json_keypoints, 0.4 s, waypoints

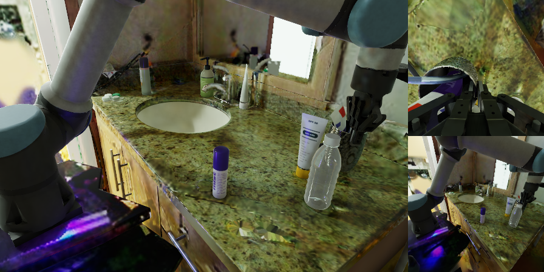R 540 -476 114, -1 1 -100, -77 -63 0, 5. Camera -83 -593 374, 65 61 -44, 69 -73 1
{"arm": {"points": [540.5, -476.7, 233.9, 549.4, -467.7, 113.9, 530.1, -483.5, 113.9]}}

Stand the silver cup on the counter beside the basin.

{"arm": {"points": [540.9, -476.8, 267.3, 548.3, -470.0, 147.3, 532.9, -482.7, 147.3]}}
